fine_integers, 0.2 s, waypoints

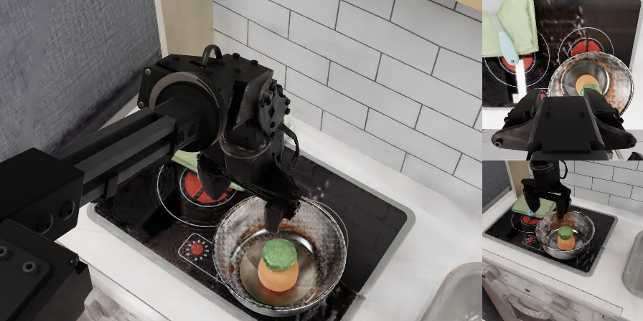R 298 43 81, 5 -1 -100, 4 -100 1, 51. Camera 37 -147 582, 47 35 -81, 60 -80 0
29822,4284,8105,31323,596,814,5060

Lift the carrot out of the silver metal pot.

29465,2147,8098,31382,298,1346,5060
